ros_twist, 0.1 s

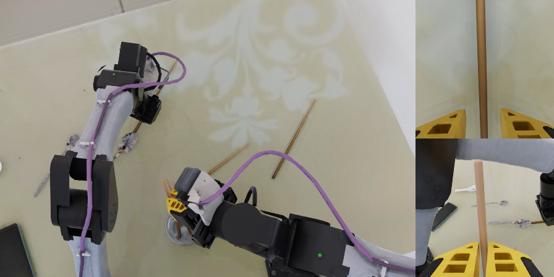R 162 30 311, 55 74 -40, 75 -65 -16, 4. L 433 71 24, 13 -12 -99, -63 -78 1, 24. Camera 51 -4 1060, 26 -5 -96, -20 -98 0

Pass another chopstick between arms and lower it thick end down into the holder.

right_twist: {linear: {x: 0.000, y: 0.000, z: 0.000}, angular: {x: 0.00, y: 0.00, z: 0.00}}
right_gripper: {position: 0.000}
left_twist: {linear: {x: -0.002, y: 0.002, z: -0.023}, angular: {x: 0.00, y: 0.00, z: 0.00}}
left_gripper: {position: 0.024}
